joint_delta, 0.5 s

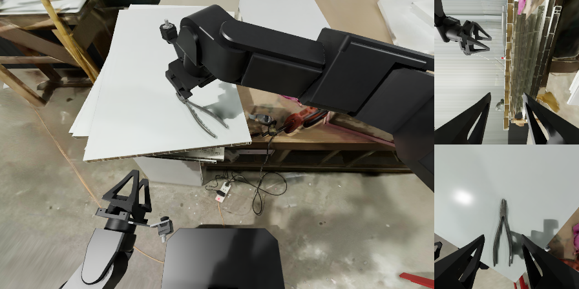R joints -67 8 78 -95 -61 -38 81, 560 89 213, 26 26 -93, 70 -71 0, 66. L joints -39 -30 -17 120 -79 16 -21, 351 207 133, 99 -15 0, 0 0 -100, 56. Torso joints 40. Base. Camera 219 25 524, 50 0 -87, 0 -100 0

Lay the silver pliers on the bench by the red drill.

R461487551540425498458499 L500500500500500500500501 B500500500
